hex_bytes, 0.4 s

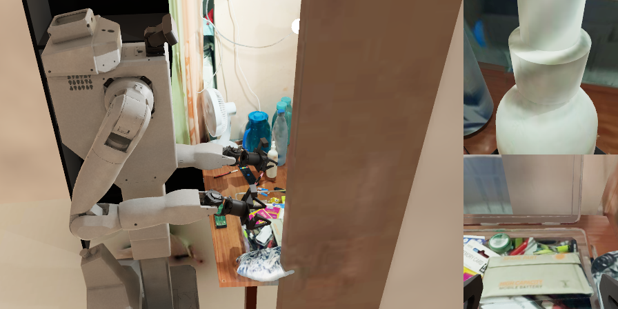R 123 1166 1318, 92 38 13, 13 2 -99, 89. L 187 1235 1746, 89 35 31, 33 0 -95, 34. Camera 1330, 0 56 83, 100 0 0

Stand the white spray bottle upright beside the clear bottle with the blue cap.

80080080080080080002A853626964AFD8066E6FFF
